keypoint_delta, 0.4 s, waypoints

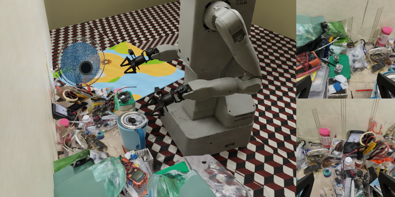R -161 1035 1866, -88 36 -31, -33 -2 94, 89. L 5 1047 1423, -89 37 -27, -30 -1 95, 89. Camera 1471, 0 56 83, 100 0 0

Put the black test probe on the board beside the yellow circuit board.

R499498500499500504502500495 L477568566506501525490516522
